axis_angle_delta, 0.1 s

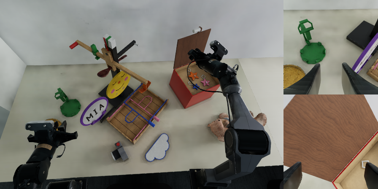R 514 -309 292, 83 11 -55, -27 -78 -56, 78. L 226 296 270, 83 1 -56, 0 -100 -1, 24. Camera -3 4 895, 48 -5 -88, -7 -100 2

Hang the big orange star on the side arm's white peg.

right position: -0.1 -1.2 -2.7; rotation: -0.65 0.43 0.62 17.0; gripper: 7.8
left position: 0.0 0.0 0.0; gripper: 2.4
